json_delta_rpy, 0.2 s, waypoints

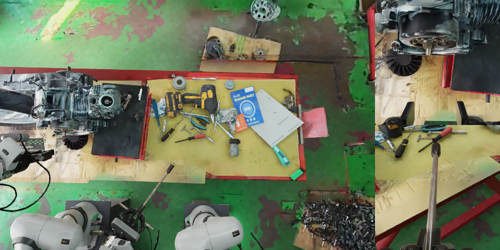R 63 -6 117, 67 -42 -61, -55 -83 -4, 11. L 289 315 393, 27 -15 -95, 6 -98 17, 48. Camera 238 -216 1332, 18 1 -98, 3 -100 0

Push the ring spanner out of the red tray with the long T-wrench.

{"right": {"position": {"x": 37.7, "y": -28.0, "z": -18.5}, "rotation": {"roll": -1.7, "pitch": 1.9, "yaw": -7.5}, "grip": 0.00}, "left": {"position": {"x": 0.0, "y": 0.1, "z": 0.0}, "rotation": {"roll": 0.1, "pitch": 0.0, "yaw": 0.0}}}
